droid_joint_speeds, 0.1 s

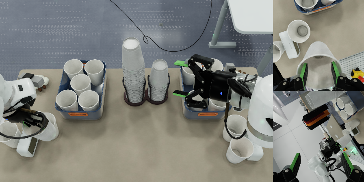R joints 27 -33 -4 -139 85 142 22, 455 -108 435, 44 86 -26, -52 1 -85, 89. L joints -4 -34 0 -138 -8 108 16, 391 341 262, 10 -12 -99, -29 -95 9, 56. Camera 0 -4 1058, 55 1 -83, 0 -100 -2

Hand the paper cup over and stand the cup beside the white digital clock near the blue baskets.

[-0.01, -0.02, 0.00, -0.01, -0.02, 0.01, 0.02, 0.00, 0.18, 0.16, -0.06, -0.01, 0.31, -0.09, -0.12, 0.37]
